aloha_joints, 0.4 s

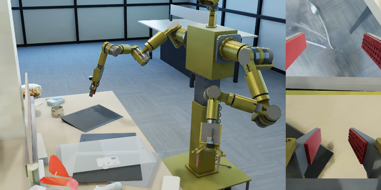R joints -35 88 -135 60 20 -95 -110, 672 -376 96, 26 -18 -95, -57 -82 0, 44. L joints -95 -48 109 -120 -12 101 -80, 456 672 53, 31 40 -86, 80 -60 1, 82. Torso joints 173. Base. Camera 1254 1725 872, -39 -85 -34, -91 42 0
[-1.654, -0.843, 1.895, -2.102, -0.209, 1.768, -1.395, 0.98, -0.603, 1.529, -2.364, 1.040, 0.357, -1.663, -1.925, 0.53, 0.173, 0.000, 0.000, 0.000]

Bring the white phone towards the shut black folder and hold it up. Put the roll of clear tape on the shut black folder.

[-1.654, -0.843, 1.895, -2.102, -0.209, 1.768, -1.395, 1.00, -0.603, 1.529, -2.364, 1.040, 0.357, -1.663, -1.925, 0.56, 0.173, 0.018, -0.005, 0.006]
